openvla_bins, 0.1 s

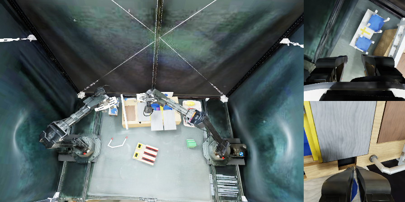R -72 -10 1252, -40 21 89, -92 -6 -39, 0. L -305 61 1172, -9 32 94, 89 -39 22, 28. Camera 1249, 3 -43 -90

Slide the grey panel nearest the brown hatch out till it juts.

128 129 130 128 128 128 0 128 128 128 128 128 128 111
